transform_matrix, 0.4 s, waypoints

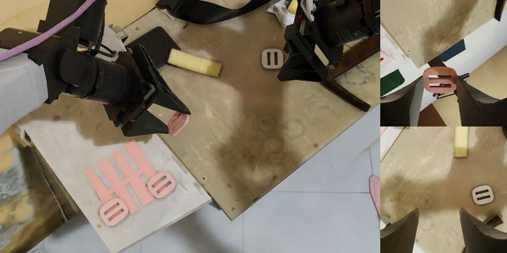R 379 -82 129, 11 78 -61, 97 -23 -13, 54. L 285 89 126, 19 -58 -80, 43 -68 59, 41. Camera 7 -3 708, 41 10 -91, 4 -99 -9
right matrix: 0.238 0.965 0.106 0.379 0.576 -0.229 0.785 -0.082 0.782 -0.126 -0.611 0.129; gripper: 0.054
left matrix: 0.884 0.428 0.189 0.285 0.453 -0.680 -0.576 0.089 -0.118 0.595 -0.795 0.126; gripper: 0.041

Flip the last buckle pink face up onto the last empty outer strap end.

right matrix: 0.094 0.995 0.030 0.447 0.853 -0.095 0.514 -0.074 0.514 -0.023 -0.857 0.084
left matrix: 0.798 0.540 0.268 0.280 0.574 -0.816 -0.069 0.158 0.181 0.209 -0.961 0.085; gripper: 0.035
